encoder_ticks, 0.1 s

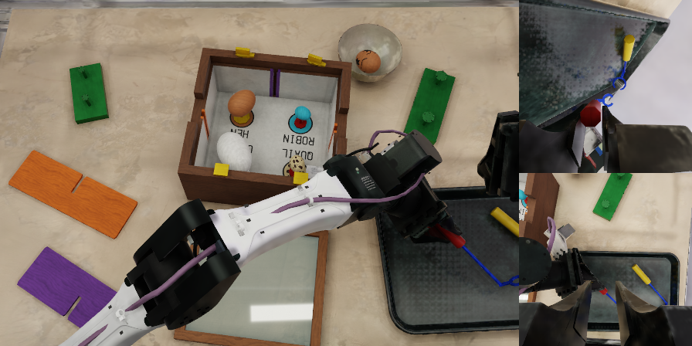R joints -4 60 67 -51 -6 -6, 275 -311 242, 70 4 -71, 7 -100 0, 29. L joints -61 146 124 -26 19 -92, 239 -293 71, 2 -71 -70, 40 -64 66, 17. Camera 0 2 855, 40 0 -92, -1 -100 0
2007,2733,2806,1462,1983,1980,29,1359,3708,3455,1753,2267,1005,17

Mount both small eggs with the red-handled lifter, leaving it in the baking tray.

2007,2733,2806,1462,1983,1980,30,1356,3725,3440,1751,2266,1002,0
